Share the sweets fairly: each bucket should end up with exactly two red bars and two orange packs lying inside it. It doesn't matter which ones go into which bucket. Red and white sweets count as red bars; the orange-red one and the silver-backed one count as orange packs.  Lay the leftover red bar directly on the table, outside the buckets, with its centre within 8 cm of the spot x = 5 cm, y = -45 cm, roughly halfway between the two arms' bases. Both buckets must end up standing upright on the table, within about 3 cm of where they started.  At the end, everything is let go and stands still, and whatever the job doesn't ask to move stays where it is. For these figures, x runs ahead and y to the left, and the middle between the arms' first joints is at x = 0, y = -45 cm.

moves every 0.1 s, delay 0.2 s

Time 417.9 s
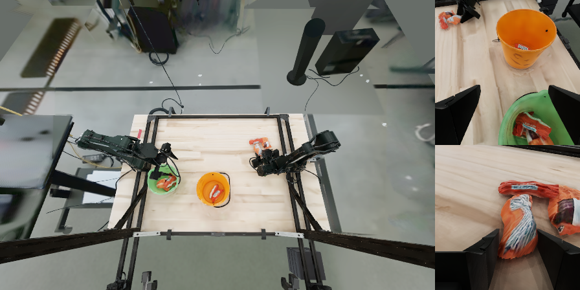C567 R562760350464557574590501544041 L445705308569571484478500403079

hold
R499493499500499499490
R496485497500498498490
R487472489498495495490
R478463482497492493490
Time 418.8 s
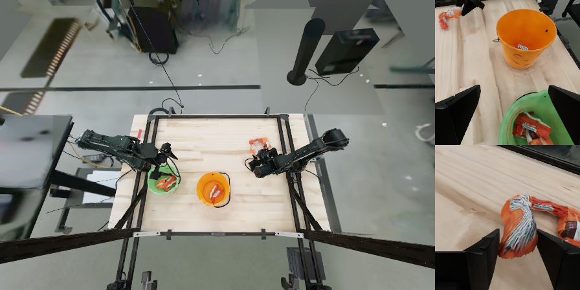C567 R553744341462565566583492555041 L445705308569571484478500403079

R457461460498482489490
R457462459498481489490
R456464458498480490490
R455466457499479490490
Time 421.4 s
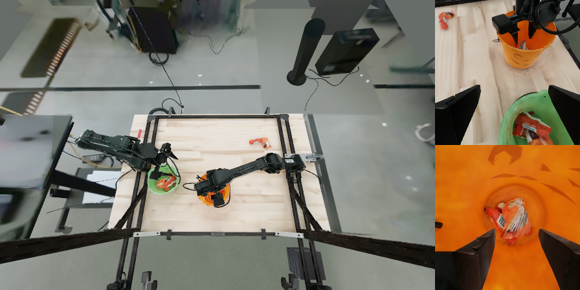C567 R493740286486599495474501597051 L445705308569571484478500403079

R503474502500499508500
R511460510502496508500
R520454517505494506500
R530461530505494503500
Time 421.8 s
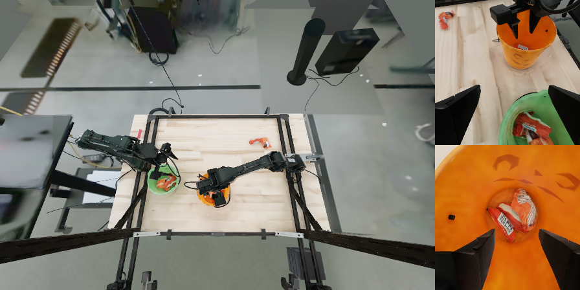C567 R494733286479598495473500596051 L445705308569571484478500403079

R537470539504495500500
R541486546501497497500
R542495548499498496500
R542505548497499496500
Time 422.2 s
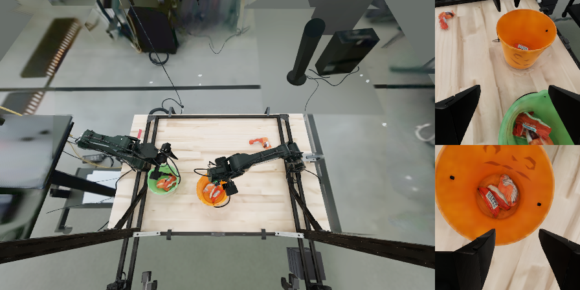C567 R506718299476597498466493594051 L445705308569571484478500403079

R542510549496500496500
R541513548495501497500
R541514548496502499500
R540516547497502501500
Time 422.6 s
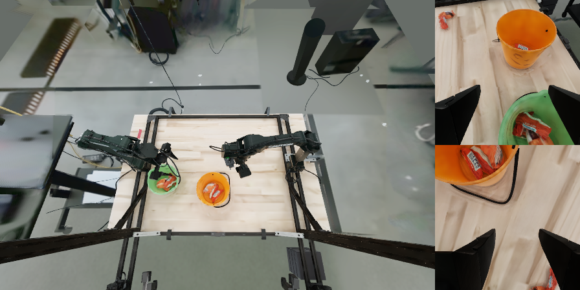C567 R523719319482598494465499594051 L445705308569571484478500403079

R540517547497502502500
R540517547498503503500
R541518546499504503500
R540520546499505504500
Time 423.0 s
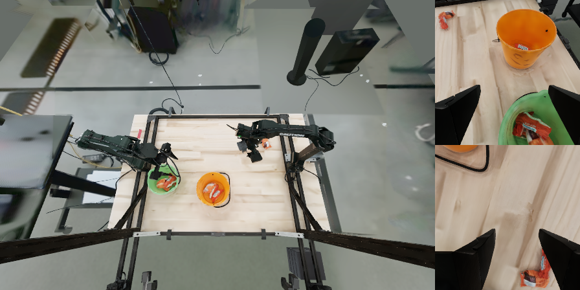C567 R539725338480597490468503595051 L445705308569571484478500402079

R540521545500505506500
R534520540501505506500
R529518534501504505500
R520516524500503504500
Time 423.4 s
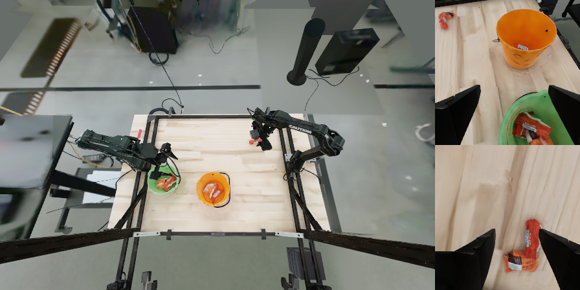C567 R554733357472596490474502597051 L445705308569571484478500402079

R515515518501502503500
R508514510
R505514507500501501500
R501508503
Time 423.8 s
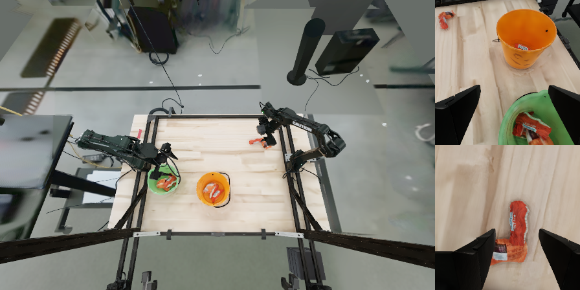C567 R562740366467594493478500598051 L445705308569571484478500402079

R501503501
hold
hold
hold
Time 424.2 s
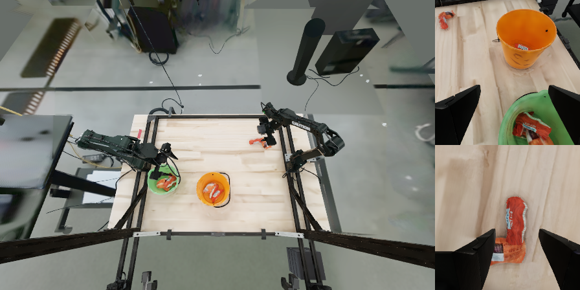C567 R563742367466594493479500598051 L445705308569571484478500402079

hold
R497511501500502500500
R495524502500503499500
R494529502500503499500
R494528502500503500500
R495523500
R495519500
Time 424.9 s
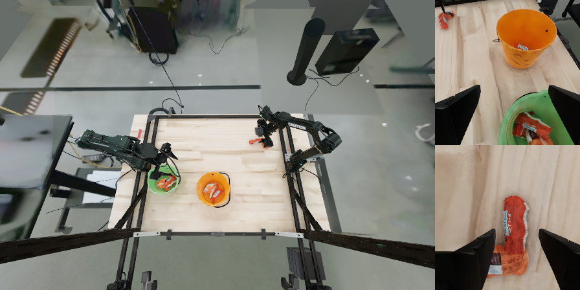C567 R561751368466594494482500598051 L445705308569571484478500402079

R496514500
R496511500
R497508500
R498507499
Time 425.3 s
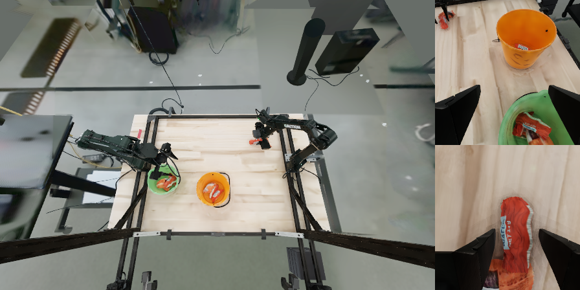C567 R559758368466594494483500599051 L445705308569571484478500402079

R499505499500500500460
R500502500500500500460
R500500500500500500462
R500500500500500500467
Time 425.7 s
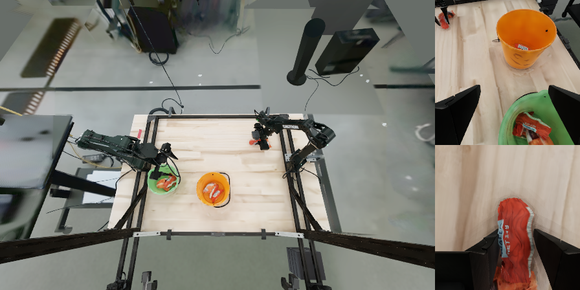C567 R558760368466594494483500599036 L445705308569571484478500402079

R500500500500500500467
R501501500500500499467
R497488499499499500490
R493475498499498500490
R476472488498492501490
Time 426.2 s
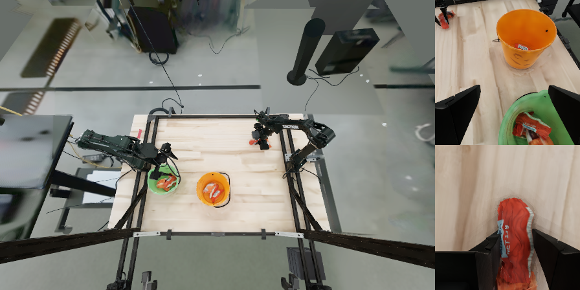C567 R558760368466594494483500599034 L445705308569571484478500402079

R461475480497487501490
R447483473497485501490
R442491469497485501490
R439497467498485501490
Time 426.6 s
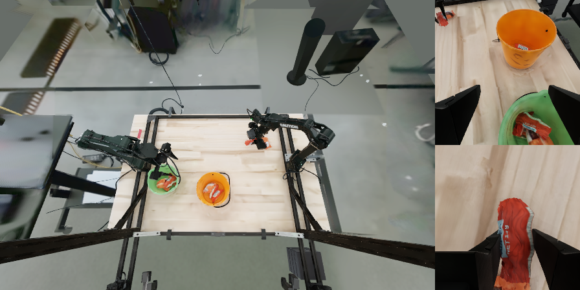C567 R547750362467593487471503596034 L445705308569571484478500402079

R439499468500486502490
R441504469500486503490
R442507470499486504490
R452510475499488505490
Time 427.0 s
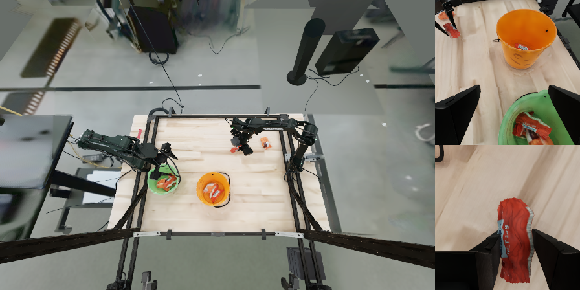C567 R523749349469592478452505587034 L445705308569571484478500402079

R461511479500491506490
R475513487500494505490
R482514491500496503490
R491513495500497502490
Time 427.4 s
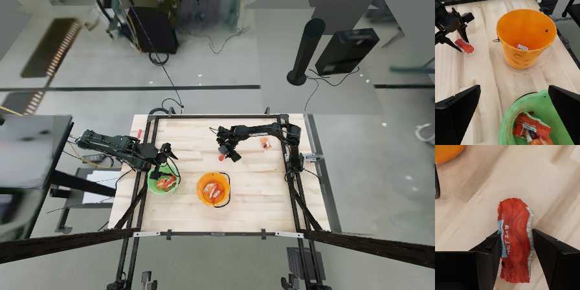C567 R505754339467590472439502579034 L445705308569571484478500402079

R495512498
R498509499
R499507500
R500504499
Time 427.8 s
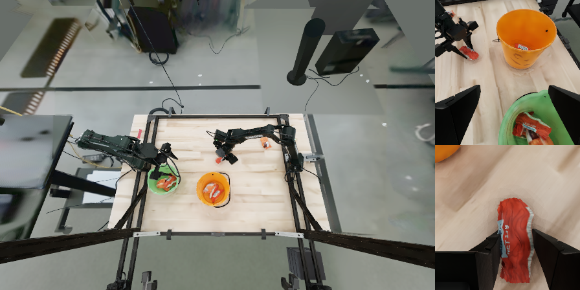C567 R502759337465589471436500577034 L445705308569571484478500402079

hold
hold
hold
hold
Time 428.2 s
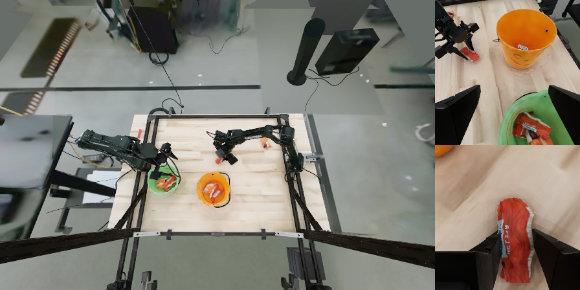C567 R502761337465589471436500577034 L445705308569571484478500402079

R500500501500500500514
R500500500500500500511
R500498501500500500509
R500498500
R504486502500503499500
R509474502500507498500
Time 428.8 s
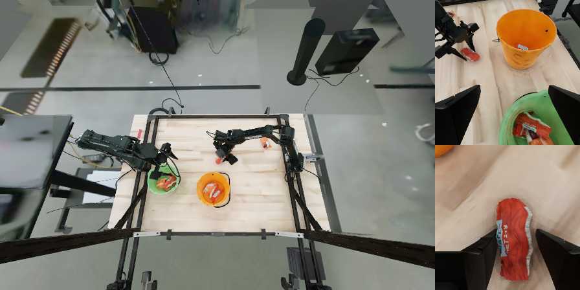C567 R502760337465589471436500577044 L445705308569571484478500402079

R524470506501519496522
R539473510502529494522
R550480511502535495513
R553485511503537497500
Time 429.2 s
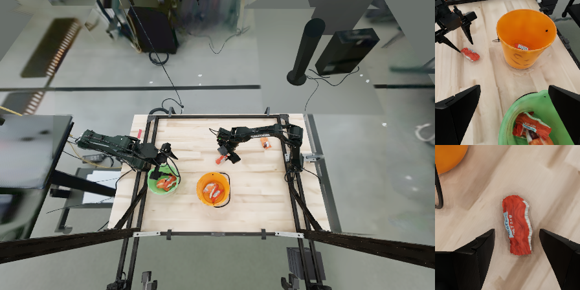C567 R508751339464591478450502587058 L445705308569571484478500402079

R553490510503537499500
R553491510503538501500
R553493509504537503500
R554495510504537503500
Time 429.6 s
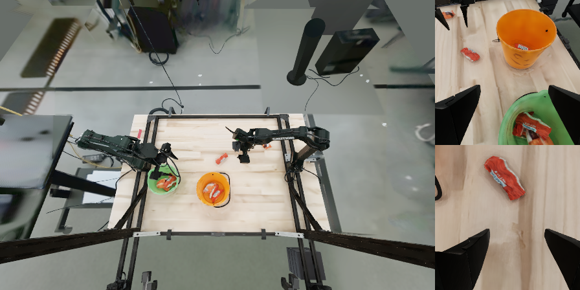C567 R529744343462593501499498600065 L445705308569571484478500402079

R553495510504537505500
R554496510504537506500
R554498510506536508500
R553498511507536509500
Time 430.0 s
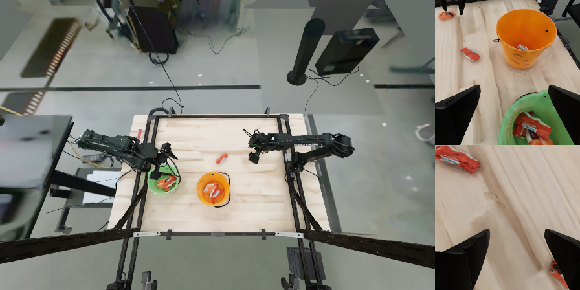C567 R550742347464589526549494587065 L445705308569571484478500402079

R548501510506532508500
R542502509505528507500
R532504507504522505500
R525506506503517504500
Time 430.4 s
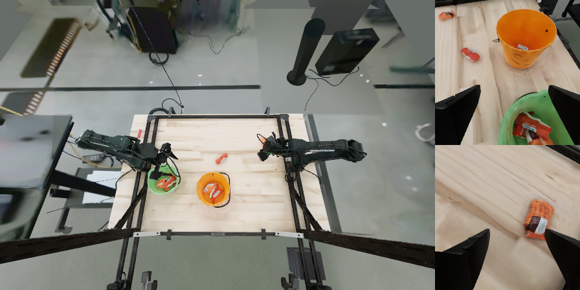C567 R570741351472582549584496555065 L445705308569571484478500402079

R515509506502511503500
R509511505501506502500
R504507503
R501503501
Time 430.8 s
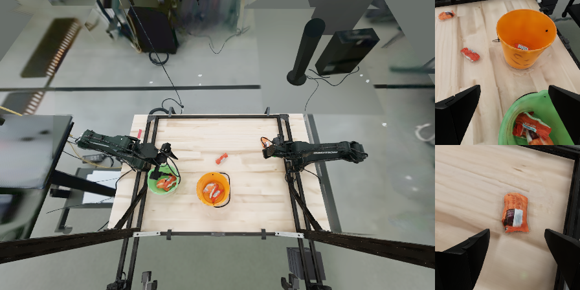C567 R578744354479579557594499535065 L445705308569571484478500402079

hold
hold
hold
hold
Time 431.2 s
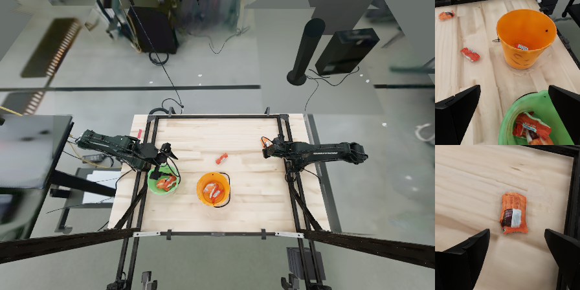C567 R579745354479579558594500534065 L445705308569571484478500402079

R499509502500499499500
R497519505500498499500
R496525508500497500500
R496526510
R497521509
R497516508
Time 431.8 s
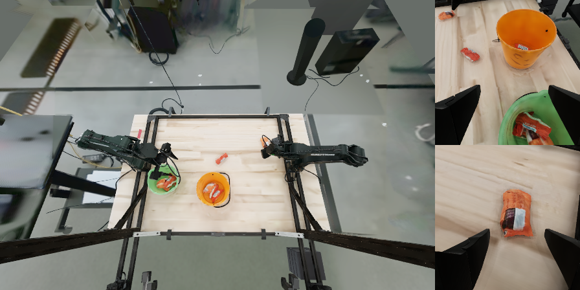C567 R578752357477578558593501537065 L445705308569571484478500402079

R497511507
R497508506
R498507504
R499505504
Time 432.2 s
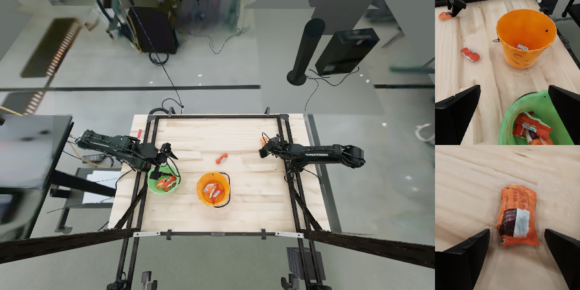C567 R577759360478579557593499537065 L445705308569571484478500402079

R500504503
R500503502
R500503501500499500460
R501502500500499500460
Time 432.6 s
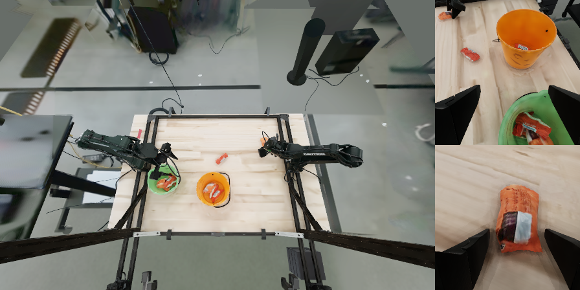C567 R576760361478579557593500537065 L445705308569571484478500402079

R501501499500500500460
R501502499500500499460
R501501499500500499460
R501501500499500500460
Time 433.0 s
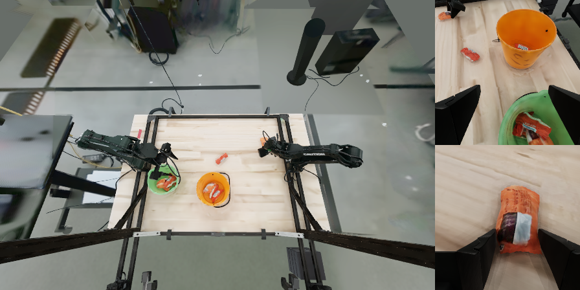C567 R576760362476578558593500537049 L445705308569571484478500402079

hold
hold
hold
hold
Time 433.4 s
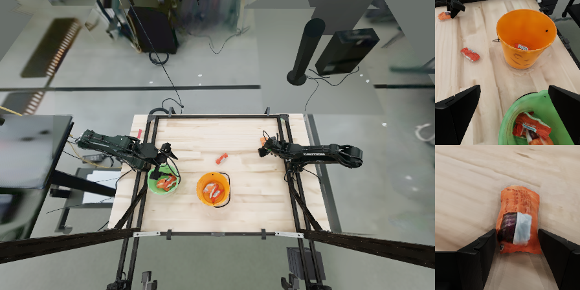C567 R576760362476578558593500537049 L445705308569571484478500402079

hold
R498492498
R495483496499499500490
R484471487497497500490
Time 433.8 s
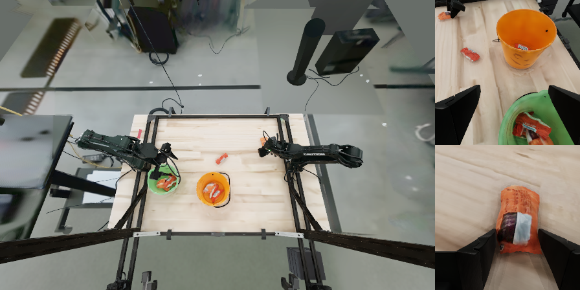C567 R576760362476578557593500538049 L445705308569571484478500402079

R475464479495496501490
R465463468494494501490
R461465463494493500490
R458466460494493500490
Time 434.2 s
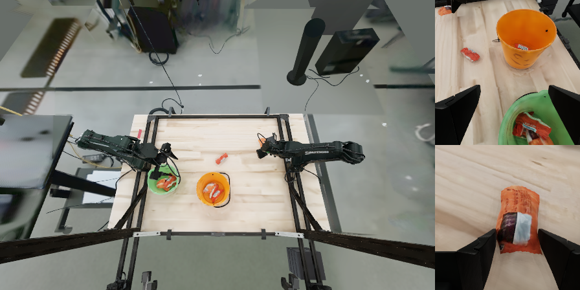C567 R569750354475582551591501542049 L445705308569571484478500402079

R458468459494494501490
R457471458495495501490
R457472457496495501490
R456472456496495502490
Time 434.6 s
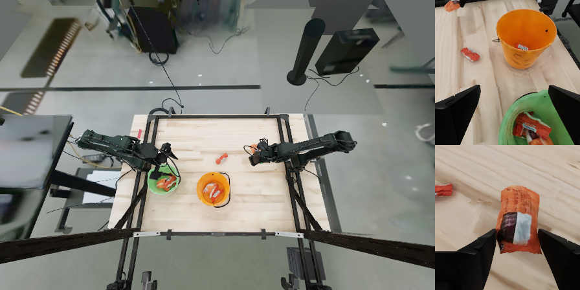C567 R553737338471586542586504551049 L445705308569571484478500402079

R457473456496496502490
R456475456496496502490
R456475455496496503490
R456477455495496504490
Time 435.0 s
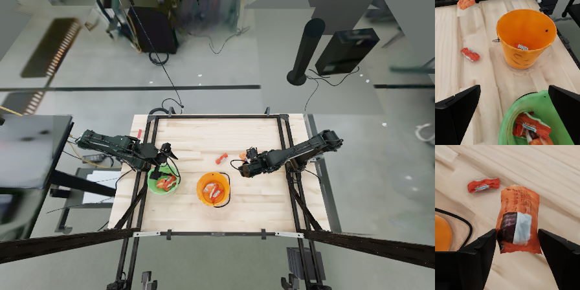C567 R537727320468588536583507556049 L445705308569571484478500402079

R455477455495496505490
R453481455493498505490
R453484455492499505490
R451497458487504501490
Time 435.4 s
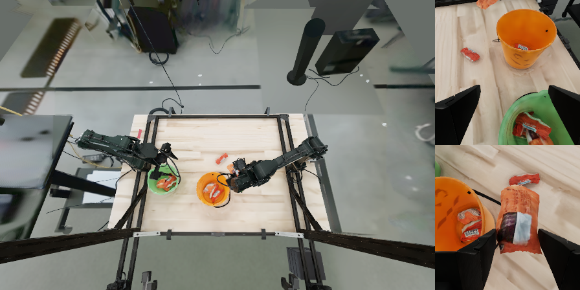C567 R519719302463588528579514559049 L445705308569571484478500402079

R450508461482507498490
R459524476478512493490
R467533489477515491490
R479534499482514490490
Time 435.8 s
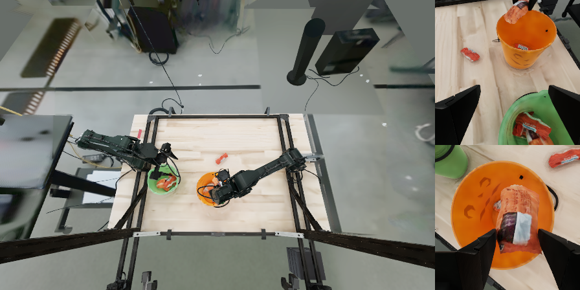C567 R501720285465593513583524550049 L445705308569571484478500402079

R486528503487512491490
R493521503493507492490
R495517503496504493490
R498512502499502495490
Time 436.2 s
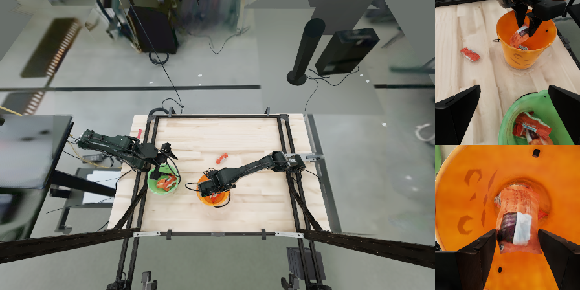C567 R493734284480598497594520529049 L445705308569571484478500402079

R498508501500501496490
R498504501
hold
hold
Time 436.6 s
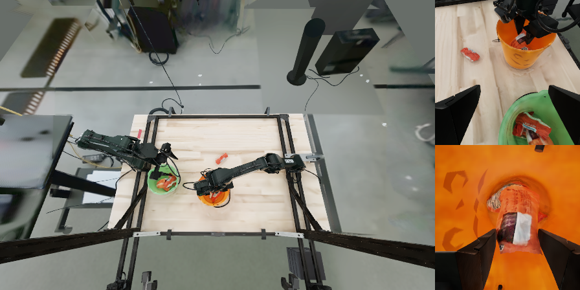C567 R493739285488599496596513526049 L445705308569571484478500402079

R498497500
R499497500
hold
hold
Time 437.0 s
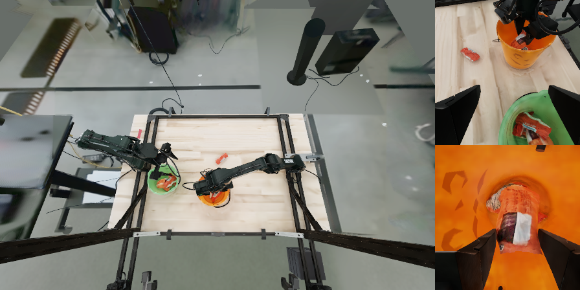C567 R493739285488599496596513526049 L445705308569571484478500402079

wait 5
R500500500500500500514
R500500500500501501511
R500499500500501501509
R500499500
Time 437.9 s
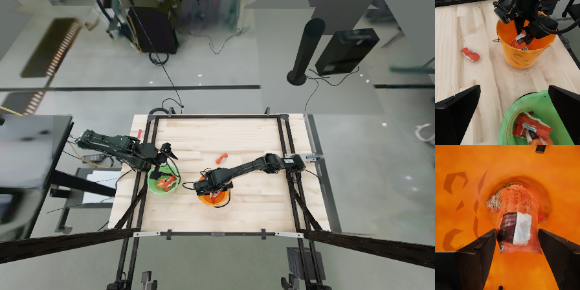C567 R493739285488599496596513525054 L445705308569571484478500402079

R501484500499497505500
R502469502499495510500
R512456506503483513521
R523450510508473513521
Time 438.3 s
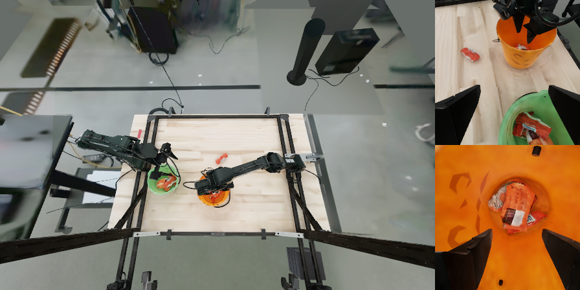C567 R493735285483598495595517527059 L445705308569571484478500402079

R535456516512467511512
R542464520514466511500
R549478523515466512500
R553486525514466513500
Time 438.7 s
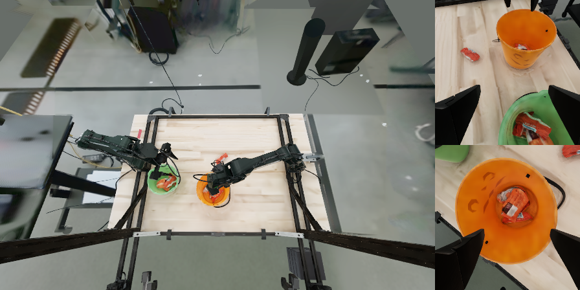C567 R503716290469595495574527561079 L445705308569571484478500402079

R556492526514467515500
R556492526514468518500
R555494525515470519500
R553495524515471519500
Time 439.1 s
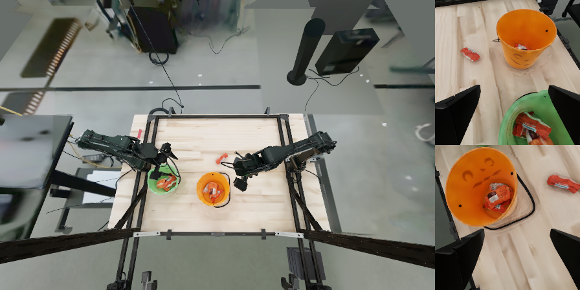C567 R524710300453588494531523592079 L445705308569571484478500402079

R544496520513477516500
R536497516511482513500
R526498510508488510500
R520499508506491508500
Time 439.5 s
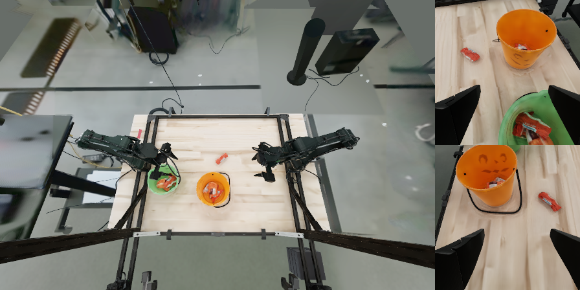C567 R543707310436576488491508599079 L445705308569571484478500402079

R510500504503495504500
R503501502
hold
hold
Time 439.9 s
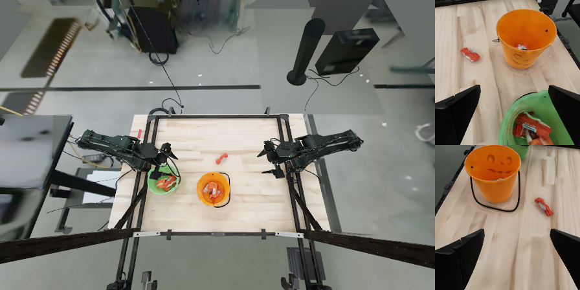C567 R550706312431571486479500598079 L445705308569571484478500402079

hold
hold
hold
hold
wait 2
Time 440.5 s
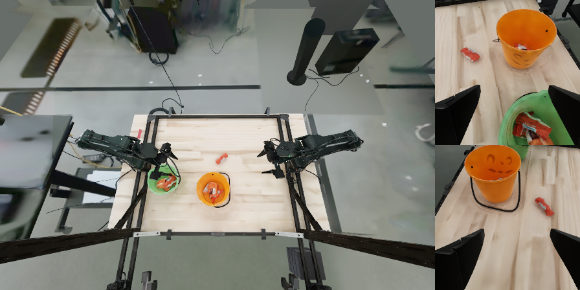C567 R550707312431571486479500598079 L445705308569571484478500402079

hold
hold
hold
hold
